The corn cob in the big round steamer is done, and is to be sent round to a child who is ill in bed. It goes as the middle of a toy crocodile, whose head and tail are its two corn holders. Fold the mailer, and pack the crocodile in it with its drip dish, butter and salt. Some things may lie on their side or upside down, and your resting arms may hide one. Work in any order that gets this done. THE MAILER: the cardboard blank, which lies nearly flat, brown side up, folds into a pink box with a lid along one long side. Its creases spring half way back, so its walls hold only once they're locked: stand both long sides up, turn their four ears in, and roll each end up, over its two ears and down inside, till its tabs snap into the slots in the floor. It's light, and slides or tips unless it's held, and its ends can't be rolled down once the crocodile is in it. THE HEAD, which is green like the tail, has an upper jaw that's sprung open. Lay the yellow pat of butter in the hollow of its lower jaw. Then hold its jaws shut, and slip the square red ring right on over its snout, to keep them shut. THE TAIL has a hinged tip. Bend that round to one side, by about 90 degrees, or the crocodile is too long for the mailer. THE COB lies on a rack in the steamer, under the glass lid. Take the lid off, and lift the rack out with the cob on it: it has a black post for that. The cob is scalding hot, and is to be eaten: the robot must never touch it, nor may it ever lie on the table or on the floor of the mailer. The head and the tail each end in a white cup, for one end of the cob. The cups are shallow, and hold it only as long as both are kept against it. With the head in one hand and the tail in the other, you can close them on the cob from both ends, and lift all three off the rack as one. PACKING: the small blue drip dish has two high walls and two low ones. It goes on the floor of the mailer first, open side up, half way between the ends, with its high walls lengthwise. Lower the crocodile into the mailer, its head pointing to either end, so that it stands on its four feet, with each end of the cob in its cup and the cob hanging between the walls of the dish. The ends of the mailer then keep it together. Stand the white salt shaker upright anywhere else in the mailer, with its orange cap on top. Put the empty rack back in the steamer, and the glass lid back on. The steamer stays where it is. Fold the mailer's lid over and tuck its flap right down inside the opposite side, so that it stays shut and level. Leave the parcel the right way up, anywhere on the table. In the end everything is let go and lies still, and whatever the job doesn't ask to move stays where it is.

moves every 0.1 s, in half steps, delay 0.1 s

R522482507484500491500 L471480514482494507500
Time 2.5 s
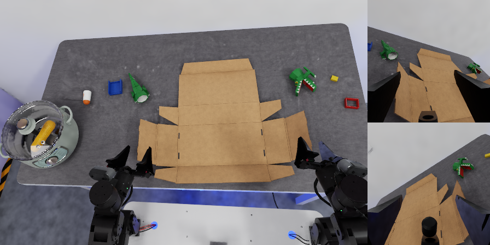C566 R569685313479519596578562504088 L443690314530518594590462479088

R545466514465500480500 L443460527465488516500
R561448517448496469500 L420438536447486523500
R571448516436494463500 L408436541435486527500
R577448514432494459500 L400438541429486530500
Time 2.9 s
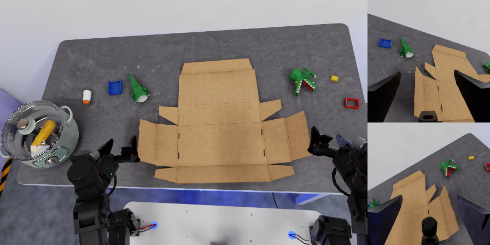C566 R580676317486544589585551488088 L430679321517544588595468498088

R579452510430492460500 L398442537425484530500
R574460506434494463500 L405452529431484528500
R568466502440496467500 L415460520437484525500
R554474497451498473500 L431466512447488521500
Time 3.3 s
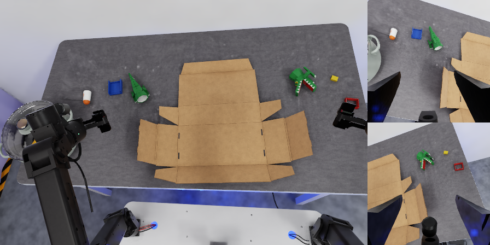C566 R594665323499578563595521475088 L411666331497578563598489519088

R548478496457500478500 L440470509455488516500
R526490493473500487500 L468488500470494510500
R510504491486498495500 L490504493484498503500
R500506494494498498500 L500506492494500500500
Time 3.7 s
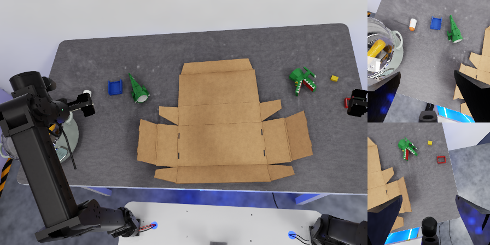C566 R602660323509589545596504473088 L401661334486589543597503526088

hold
R502504500
R502504500 L500504502
R502504500 L500506502
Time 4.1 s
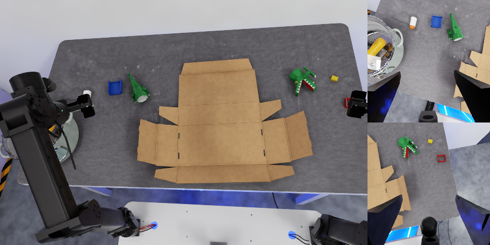C566 R601660323509589544596503473088 L401661333486590542597503526088

R502504500 L500504502
R502504500
R502504500
hold
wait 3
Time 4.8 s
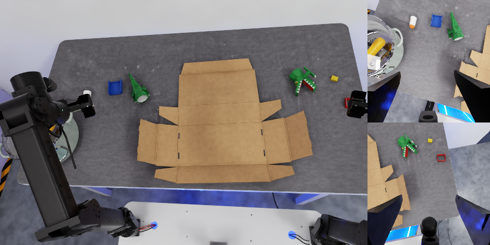C566 R601661323509590543596503474088 L401662333486590541597503526088

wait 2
L497522524500504500490
L496546548500506500490
L494572576502508500494
L493582592504508500500
L491586601506508502500
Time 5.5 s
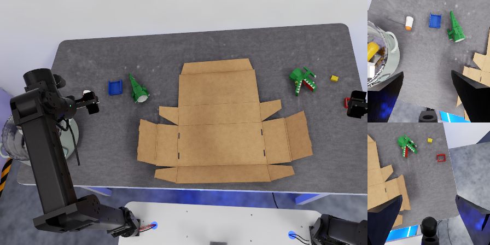C566 R602661323509590543596503473088 L400675345488591541598503521078

L493586602508510502500
L493588604508510502500
L493588604508508500500
L493590604506508500500
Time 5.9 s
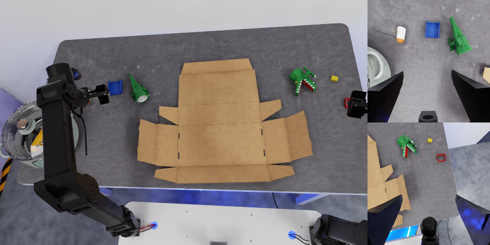C566 R602661323509590543596503473088 L399690361489590543599504517078

L493590602506508500500
L495584600506508500500
L495578598506506500500
L497570588506506500500
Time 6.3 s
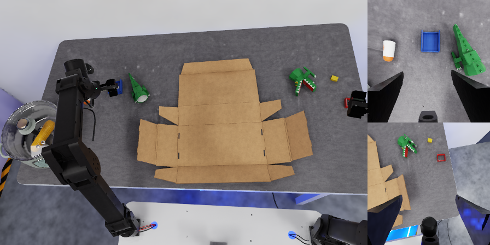C566 R602661323509590543596503473088 L398709379491589544599504513078

L496566576506506500500
L497556562504504500500
L499550552
L500528530
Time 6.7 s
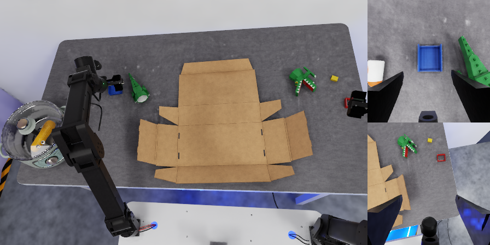C566 R602661323509590543596503473088 L397721393492588546599504510078

L499512512
L498500504
hold
hold
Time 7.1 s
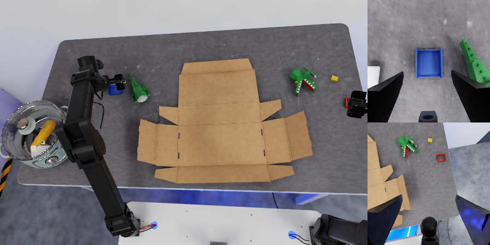C566 R602661323509590543596503473088 L397724395492588546599504510078

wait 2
L501514512502502498500
L501528520
L503524514
L503522512
L503518514
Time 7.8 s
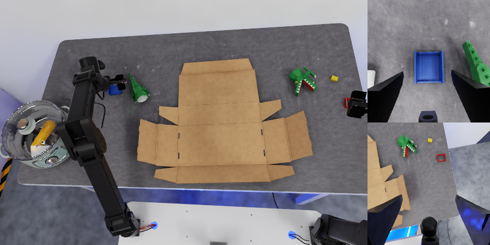C566 R602661323509590543596503473088 L397727397493588547600503509078

L505524514
L504518508
L502512508
L501512510
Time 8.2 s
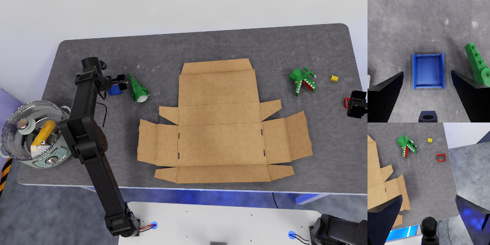C566 R602661323509590543596503473088 L397730399493588547600503509078

L503516510
L502518508
L502518508
L502512506
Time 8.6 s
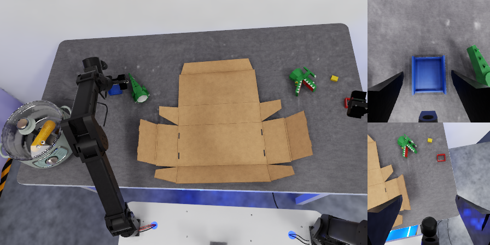C566 R602661323509590543596503473088 L397733401493588547600503509078

L502508504
L502504502
L504504502
L504504500
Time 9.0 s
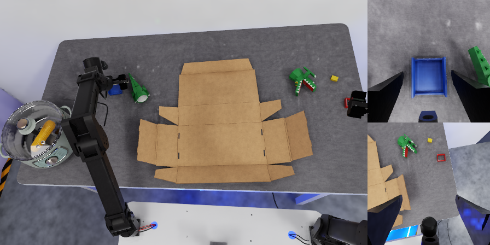C566 R602661323509590543596503473088 L397733401493588547600503509078

L504504500
L502504500
L502504500
L502504500
L502504500
L502504500
L502504500
L502504500
L502502500
hold
L502502500500502500460
L502502500500502500460
L502502500500500500460
L502502500500500500460
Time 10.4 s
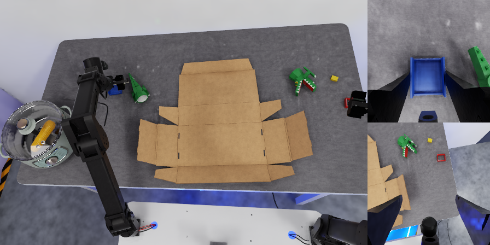C566 R602661323509590543596503473088 L397734401493588547600503509055

L502502500500500500460
L502502500500500500460
hold
hold
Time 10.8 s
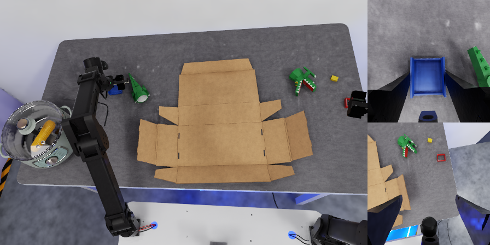C566 R602661323509590543596503473088 L397733401493588548600503508055

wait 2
L508468494498504500490
L513436489498506500490
L550412467498518500490
L582404450500530500490
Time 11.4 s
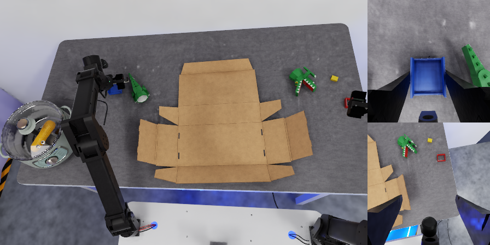C566 R602661323509590543596503473088 L399728399494589546600503506056

L605416437498538500490
L609426432496542500490
L608434428498542500490
L610438424498544500490
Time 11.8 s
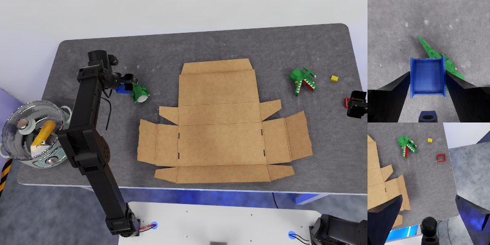C566 R602661323509590543596503473088 L419712387505589545598504483056

L614452422498548500490
L618462420498550500490
L620476418498550498490
L620484418500552498490
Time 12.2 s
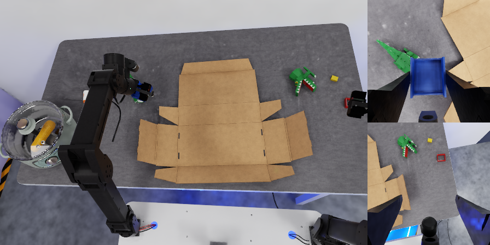C566 R602661323509590543596503473088 L441703372518590541589504454056

L620494418500554498490
L620498420500556498490
L620510420502558498490
L618520418502558496490
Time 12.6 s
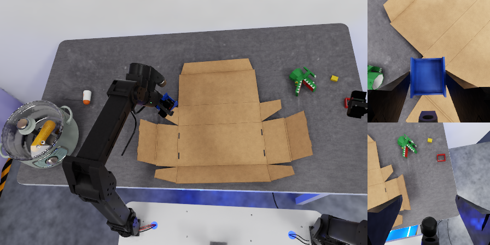C566 R602661323509590543596503473088 L467704353532590530564503423056

L616534422502556496490
L614542426502556494490
L609552430504554494490
L605560435504552494490
